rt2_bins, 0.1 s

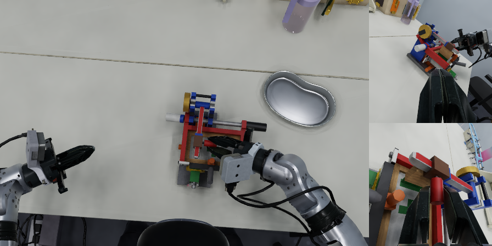R 271 -45 116, 37 85 -38, 78 -5 63, 14. L 239 201 141, 46 -89 -2, -76 -41 51, 0. Camera 68 2 925, 29 1 -96, 5 -100 0

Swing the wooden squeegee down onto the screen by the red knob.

0 128 127 127 127 129 128 221 128 128 128 128 128 128 255
